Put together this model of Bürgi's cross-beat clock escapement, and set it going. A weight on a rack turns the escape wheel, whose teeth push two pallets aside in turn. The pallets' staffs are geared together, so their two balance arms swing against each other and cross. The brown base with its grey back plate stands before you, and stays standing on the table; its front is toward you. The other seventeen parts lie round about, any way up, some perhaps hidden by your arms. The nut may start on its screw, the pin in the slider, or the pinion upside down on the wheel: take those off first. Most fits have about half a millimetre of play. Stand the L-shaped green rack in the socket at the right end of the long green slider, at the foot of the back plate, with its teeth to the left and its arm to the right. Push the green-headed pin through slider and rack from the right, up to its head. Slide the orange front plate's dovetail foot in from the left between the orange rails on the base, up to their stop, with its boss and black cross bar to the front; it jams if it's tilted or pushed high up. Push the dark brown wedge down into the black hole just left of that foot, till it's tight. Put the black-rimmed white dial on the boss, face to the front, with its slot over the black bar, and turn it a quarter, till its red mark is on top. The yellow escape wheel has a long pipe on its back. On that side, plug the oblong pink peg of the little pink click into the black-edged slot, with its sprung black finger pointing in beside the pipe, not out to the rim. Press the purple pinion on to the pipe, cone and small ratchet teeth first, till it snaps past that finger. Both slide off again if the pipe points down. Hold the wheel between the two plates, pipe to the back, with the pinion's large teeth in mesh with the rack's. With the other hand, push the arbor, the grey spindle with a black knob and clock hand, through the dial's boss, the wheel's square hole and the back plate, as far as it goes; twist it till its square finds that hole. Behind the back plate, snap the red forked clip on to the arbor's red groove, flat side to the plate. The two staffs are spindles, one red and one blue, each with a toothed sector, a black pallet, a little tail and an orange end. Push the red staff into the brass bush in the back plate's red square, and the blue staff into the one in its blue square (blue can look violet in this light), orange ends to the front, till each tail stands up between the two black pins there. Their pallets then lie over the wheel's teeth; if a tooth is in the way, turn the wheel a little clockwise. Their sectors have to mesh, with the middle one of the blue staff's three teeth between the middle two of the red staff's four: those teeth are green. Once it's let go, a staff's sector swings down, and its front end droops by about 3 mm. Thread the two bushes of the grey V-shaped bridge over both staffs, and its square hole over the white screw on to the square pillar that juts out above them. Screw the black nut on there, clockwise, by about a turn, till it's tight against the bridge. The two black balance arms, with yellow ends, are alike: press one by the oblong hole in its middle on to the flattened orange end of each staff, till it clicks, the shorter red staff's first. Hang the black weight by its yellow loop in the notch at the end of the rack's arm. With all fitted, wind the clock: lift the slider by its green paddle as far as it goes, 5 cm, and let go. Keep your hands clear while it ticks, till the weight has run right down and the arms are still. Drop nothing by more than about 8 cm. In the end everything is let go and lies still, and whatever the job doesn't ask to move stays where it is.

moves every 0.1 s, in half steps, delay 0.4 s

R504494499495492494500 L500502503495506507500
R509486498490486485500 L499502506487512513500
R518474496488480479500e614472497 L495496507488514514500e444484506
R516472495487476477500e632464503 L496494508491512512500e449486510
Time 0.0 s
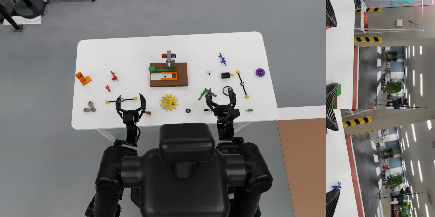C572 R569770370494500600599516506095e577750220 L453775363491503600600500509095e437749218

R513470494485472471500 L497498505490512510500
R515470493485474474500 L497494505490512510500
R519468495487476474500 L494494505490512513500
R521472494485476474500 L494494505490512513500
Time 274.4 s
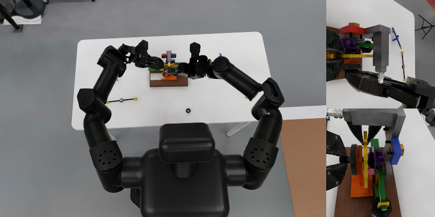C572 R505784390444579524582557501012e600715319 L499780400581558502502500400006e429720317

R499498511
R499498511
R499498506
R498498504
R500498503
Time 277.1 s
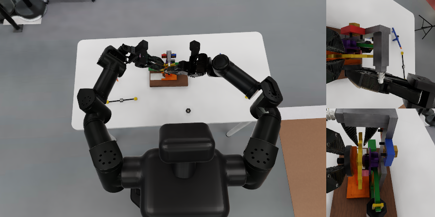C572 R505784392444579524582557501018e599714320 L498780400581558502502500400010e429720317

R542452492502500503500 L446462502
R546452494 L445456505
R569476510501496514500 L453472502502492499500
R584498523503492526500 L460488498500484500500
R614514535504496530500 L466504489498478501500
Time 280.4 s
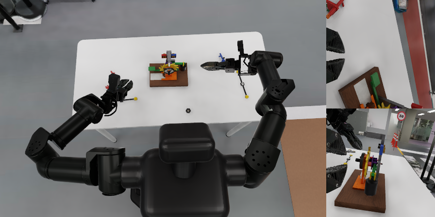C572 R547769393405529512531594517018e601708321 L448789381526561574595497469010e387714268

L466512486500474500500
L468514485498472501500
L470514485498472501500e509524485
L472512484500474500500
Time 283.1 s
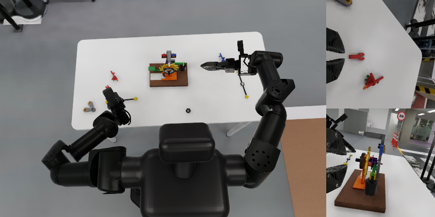C572 R547769393405529512531594517018e601708321 L420801367461563567586499551010e395730261

Re491500505 L488528530496498498513
Re491500505 L491524530498498497510
Re491500505 L490520523
Re491500505 L492518519
Re491500505 L494516515
Re491500505 L499514511
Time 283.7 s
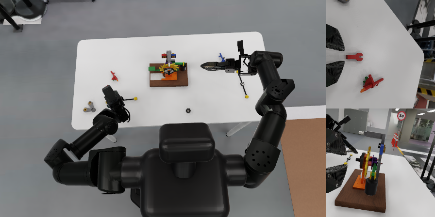C572 R547770393405529512531594517018e601708321 L418805371460565565585500552022e397732263

Re491500505 L499514508
Re491500505 L501510507
Re491500505 L499510508
Re491502505 L500510510
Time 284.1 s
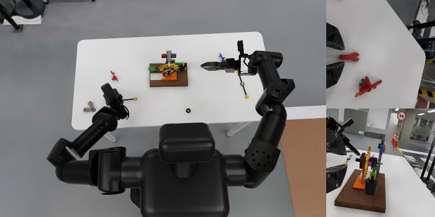C572 R547770393405529512531594517018e601708321 L416808375460565565585500553023e398734265

Re491502505 L499510508
Re491502505 L501508504
Re491500505 L503504500
Re491500505 L506502501
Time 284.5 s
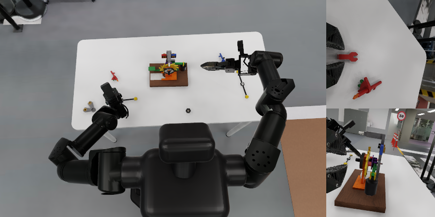C572 R547769394405529512531594518018e601708321 L415810376460565565585500553023e399735265

Re491500505 L507502499
Re491500505 L507502499
Re491500505 L506502501
Re491502505
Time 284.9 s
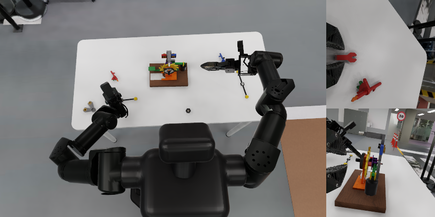C572 R547770393405529512531594517018e601708321 L414810377460565565585500553023e400735266

Re491502505
Re491502505
Re491500505
Re491500505
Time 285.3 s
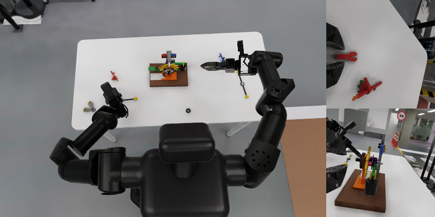C572 R547769393405529512531594517018e601708321 L415810377460565565585500553023e400735266

Re491500505
Re491500505
Re491500505
Re491500505 L499500498500500500477
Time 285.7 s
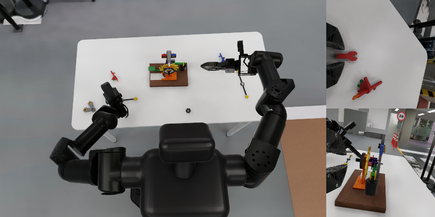C572 R547770393405529512531594517018e601708321 L415810377460565565585499552023e400735266

Re491500505 L499500498500500500477
Re491500505 L500500500500498500485
Re491500505 L499500498498498501492
Re491500505 L500500500500500500492
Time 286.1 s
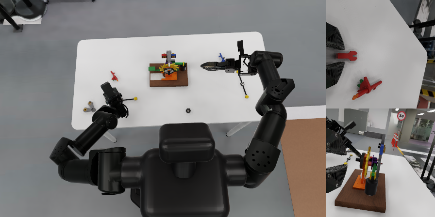C572 R547770393405529512531594517018e601708321 L415810377461565565585499552015e400735266

Re491500505 L500500500500500500492
Re491500505
Re491500505
Re491502505
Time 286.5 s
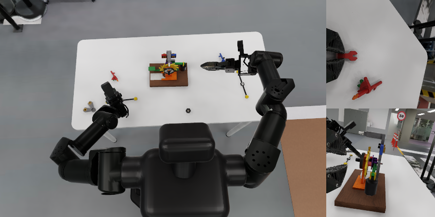C572 R547770393405529512531594517018e601708321 L415810377460565565585499553009e400736266

Re491502505
Re491502505
Re491502505
Re491500505
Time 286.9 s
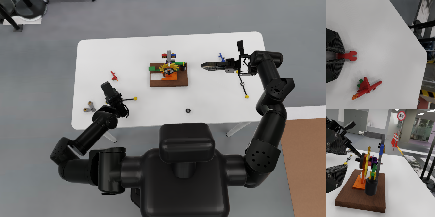C572 R547769394405529512531594517018e601708321 L415810377460565564585500553009e400736266

Re491500505
Re491500505
Re491500505
Re491500505
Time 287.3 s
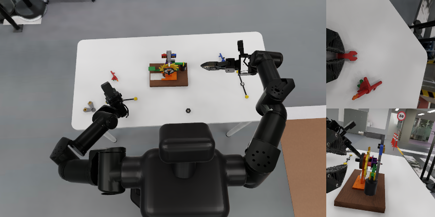C572 R547770393405529512530594517018e601708321 L415810377460565564585500553009e400736266

Re491502505
Re491502505
Re491502505
Re491502505
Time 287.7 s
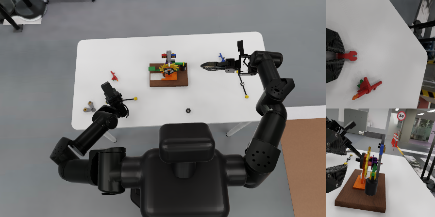C572 R547770393405529512531594517018e601708321 L415810377460565564585500553009e400736266

Re491500505
Re491500505
Re491500505
Re491500505
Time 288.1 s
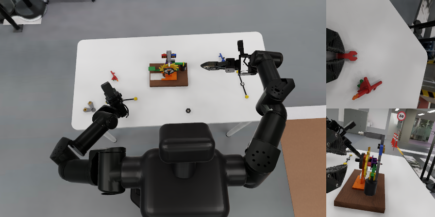C572 R547769394405529512531594517018e601708321 L415810377460565564585500553009e400736266

Re491500505
Re491502505
Re491502505
Re491502505
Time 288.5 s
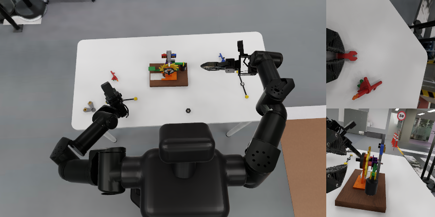C572 R547770393405529512531594517018e601708321 L415810377460565564585500553009e400736266

Re491502505
Re491500505
Re491500505 L500480500
Re491500505 L500458500
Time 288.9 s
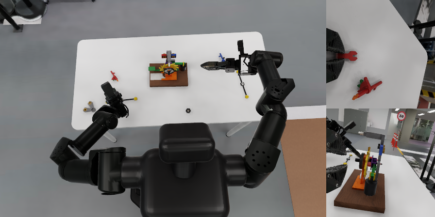C572 R547769394405529512531594518018e601708321 L415810377460565564585500553009e400735266

Re491500505 L501444504
Re491500505 L504444505504504502492
Re491500505 L512460506508508507492
Re491502505 L518476504510510510492
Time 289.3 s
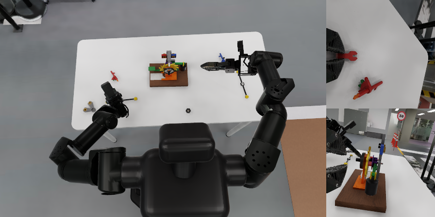C572 R547770393405529512531594517018e601708321 L415807376460566564585500553009e399734266

Re491502505 L531488501511518517492
Re491502505 L539486505515524522492
Re491502505 L545488508513526520492
Re491502505 L544490511512526521492
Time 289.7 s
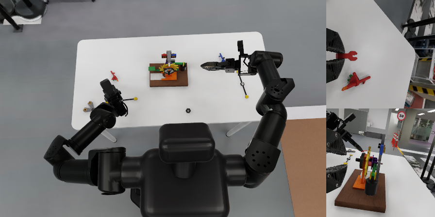C572 R547769394405529512531594518018e601708321 L417798378460561569587502549009e396731266

Re491500505 L541490513511526524492
Re491500505 L539490517513524523492
Re491500505 L538492519513524523492
Re491500505 L538492519513526526492
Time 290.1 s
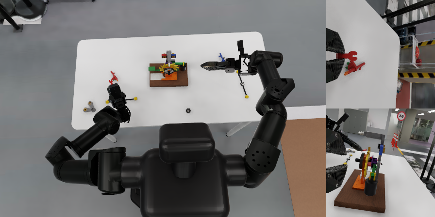C572 R547769394405529512530594517018e601708321 L425795380465546581593513533009e397732265

Re491500505 L535492518513526526492
Re491500505 L535492518511524524492
Re491502505 L536492520511524524492
Re491502505 L537492522511524524492
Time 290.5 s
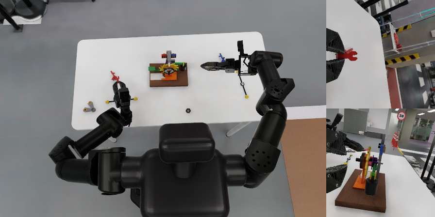C572 R547770393405529512531594517018e601708321 L433792384474532591595528517009e399734266

Re491502505 L536494520513524526492
Re491502505 L536492520513524526492
Re491500505 L535494521511524524492
Re491500505 L536492523511524524492
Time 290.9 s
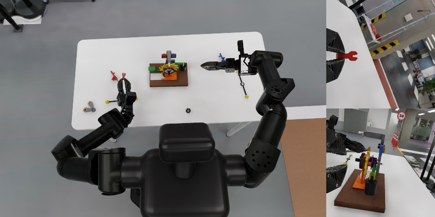C572 R547769394405529512531594518018e601708321 L441790388487520597590544503009e400735269

Re491500505 L536492523513524526492
Re491500505 L536492523513524526492
Re491500505 L534492524513524526492
Re491502505 L534492524513524526492
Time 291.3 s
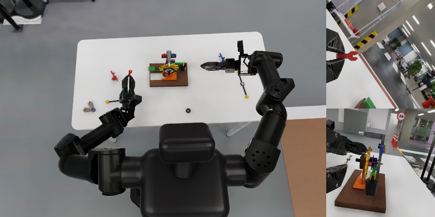C572 R547770393405529512531594517018e601708321 L449789392502509600580560492009e401735272

Re491502505 L534492524513524526492e511506517
Re491502505 L534494524513524526492e512504519
Re491502505 L530492525513522526492
Re491502505 L533492525513524526492
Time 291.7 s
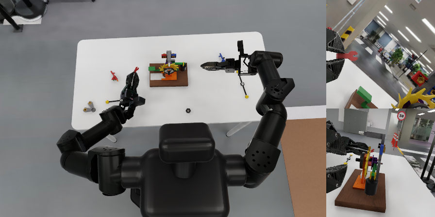C572 R547769394405529512531594518018e601708321 L457787397520502598564575486009e403736276

Re491500505 L535492526514524524492
Re491500505 L533494525513524526492
Re491500505 L533494525513524526492
Re491500505 L531492526514522527492
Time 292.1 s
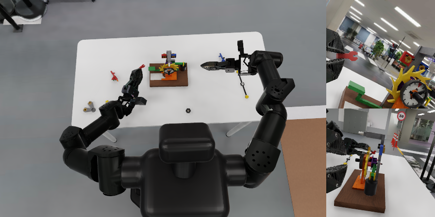C572 R547769394405529512530594517018e601708321 L466785402537498593546587483009e405736281

Re491500505 L533494525513522526492
Re491500505 L534492527513524526492
Re491502505 L532492528514524527492
Re491502505 L531492526515524526492
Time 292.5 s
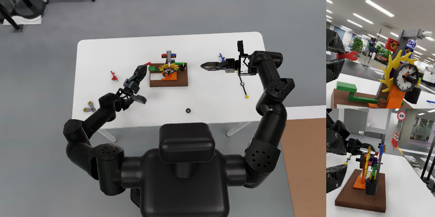C572 R547770393405529512531594517018e601708321 L473784406554498584525596486009e409734289

Re491502505 L533494525514524524492
Re491502505 L531494526513522526492
Re491502505 L538496516508512517492
Re491500505 L544498504503506508492
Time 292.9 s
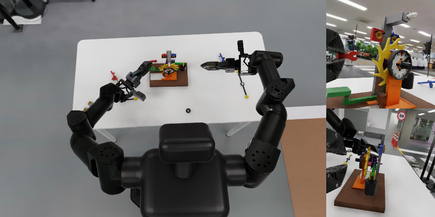C572 R547769394405529512531594518018e601708321 L481783411568502573505600493009e414731299

Re491500505 L534506491
Re491500505 L512502496
Re491500505
Re491500505
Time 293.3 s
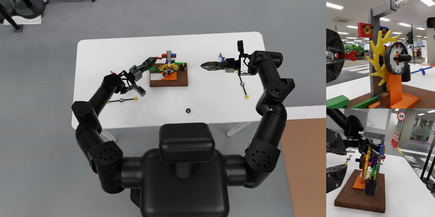C572 R547770393405529512530594517018e601708321 L489782414575506566492600499009e420729306

Re491500505
R472508494496500495482e509502495
R446516486493500491482e519506488
R433514479491500492490
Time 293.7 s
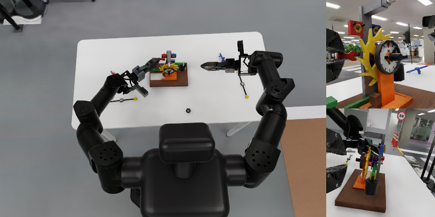C572 R547770393405529512531594517018e601708321 L491782413576506565492600500009e421729306

R434516478491502492500
R441516477492500493500
R441518477492500493500
R434518478491500492500
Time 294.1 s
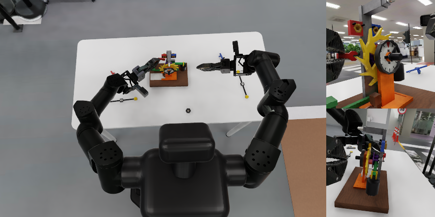C572 R538772392407536512537592513000e603709320 L491782413576506565492600500009e421729306

R437516478491500492500
R434516481492500493500
R433518479492500493500
R436518480492500493500
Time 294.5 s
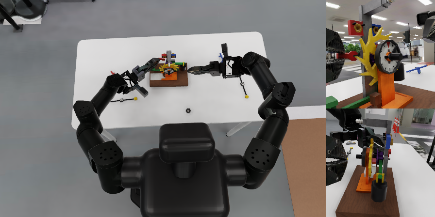C572 R526776388410543511544590507000e604712318 L491782413576507565492600500009e421729306

R446518486495500497500
R455516495496498498500
R463516498
R474510500
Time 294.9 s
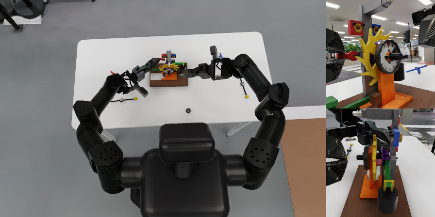C572 R514780385413549509549587502000e602715318 L491782413576507565492600500009e421729306

R481510502
R485510507
R485510507
R487508506
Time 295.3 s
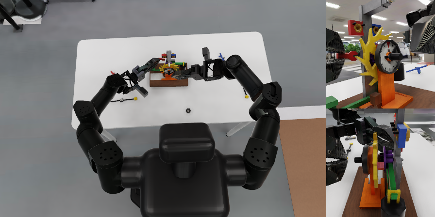C572 R507783385414550508550587501000e597717319 L491782413576507565492600500009e421729306

R491506502
R495502504
R498502507
R498502507
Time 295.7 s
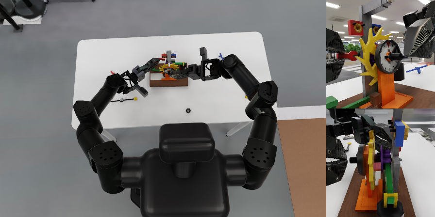C572 R504784387414550508550587501000e594717321 L491782413576507565492600500009e421729306

R498502504
hold
hold
hold
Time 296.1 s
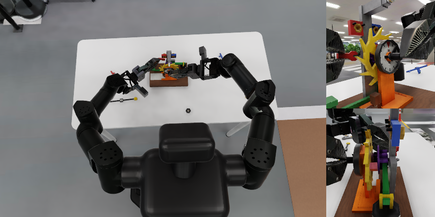C572 R504784388414550508550587501000e591717322 L491782413576507565492600500009e421729306

hold
L509502498501498502492
L516502498
L519502492
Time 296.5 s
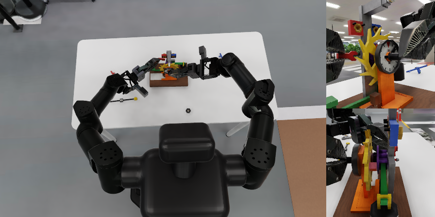C572 R504784388414550508550587501000e590716322 L491782413576507565492600500009e420729306

L515502496
L518502496502498499492
L516500495
L513500494
L507500499
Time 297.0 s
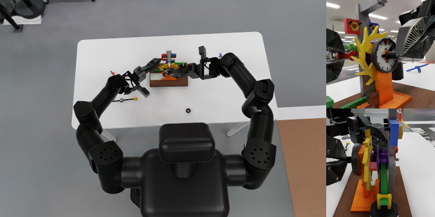C572 R504785388414550508550587501000e590716322 L493783413575507566490600500009e420730305

L506500501
L507500499
L507500499
L509500498
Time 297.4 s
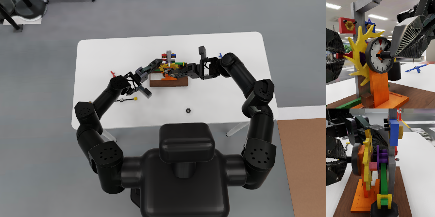C572 R504785388414550508550587501000e590716322 L495783413575507566491600501009e420731305

L509500498
L507500499
L506500498
hold
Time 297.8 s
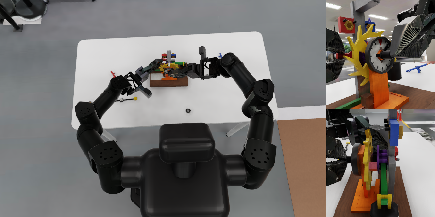C572 R504785388414550508550587501000e590716322 L495783413574507567491600501009e421731305

hold
hold
hold
L506500501
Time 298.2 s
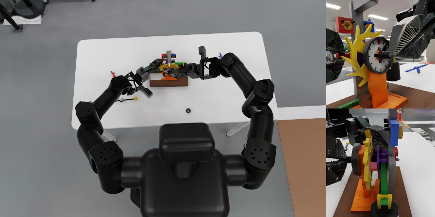C572 R504785388414550508550587501000e590716322 L496783413575506566491600501009e421731305

L510502500
L513502500
L512502499
L509502498
L506502498
hold
